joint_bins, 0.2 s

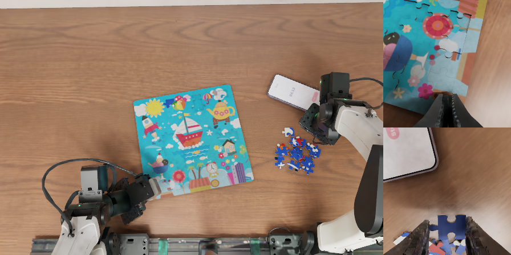R joints -5 99 52 -31 8 33, 315 -307 40, 18 -16 -97, -64 -77 1, 33. L joints 2 55 4 -22 38 61, 138 157 20, 28 -59 -75, -90 -43 0, 0. Camera 27 30 890, 33 1 -95, 0 -100 -2

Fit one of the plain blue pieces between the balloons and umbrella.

139 127 133 124 124 111 81 129 130 129 128 129 129 0
